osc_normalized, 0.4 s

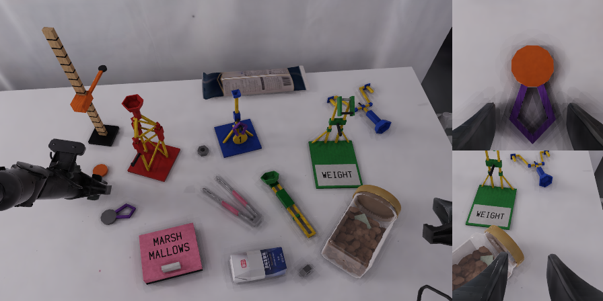R 232 -329 205, 79 4 -62, 5 -100 0, 31. L 419 327 14, 48 -13 -87, -24 -97 1, 53. Camera 3 5 707, 58 1 -82, -4 -100 -4

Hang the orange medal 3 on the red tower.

[0.000, 0.000, 0.000, 0.000, 0.000, 0.000, 0.41, 0.004, 0.000, 0.003, 0.007, 0.002, 0.007, 0.08]
